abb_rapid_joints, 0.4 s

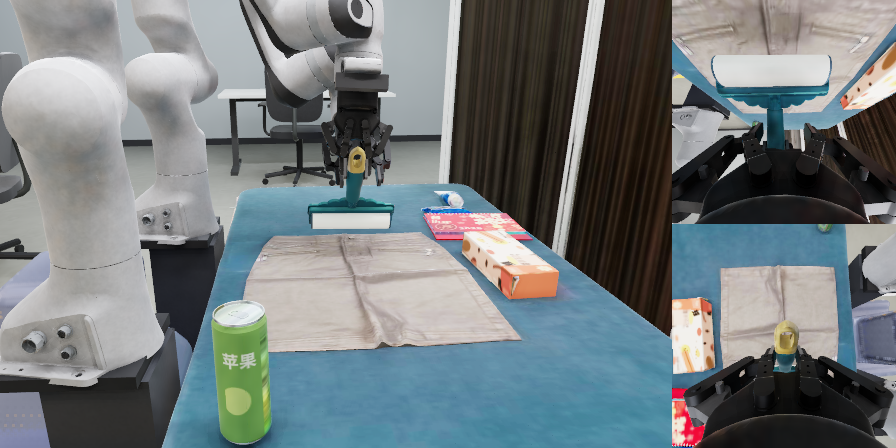R joints 12 3 31 -129 -14 117 96, 367 40 196, -4 -29 -96, -100 0 4, 29. L joints -19 -6 15 -155 -72 126 -82, 379 76 168, 4 -79 -61, 100 3 2, 63. Camera 285 -919 408, 5 95 -31, 100 -5 0
T_ROB_R: MoveAbsJ [12.2,3.3,31.1,-128.9,-13.6,117.4,95.7], vmax, fine, tool0;
T_ROB_R: g_MoveTo 29.2;
T_ROB_L: MoveAbsJ [-19.0,-6.0,15.3,-155.1,-72.2,125.9,-81.7], vmax, fine, tool0;
T_ROB_L: g_MoveTo 63.4;

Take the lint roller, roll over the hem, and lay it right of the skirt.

T_ROB_R: MoveAbsJ [12.0,2.8,31.1,-128.5,-13.1,117.2,95.1], vmax, fine, tool0;
T_ROB_R: g_MoveTo 0.4;
T_ROB_L: MoveAbsJ [-18.6,-6.5,15.5,-156.0,-71.0,125.6,-82.4], vmax, fine, tool0;
T_ROB_L: g_MoveTo 63.6;
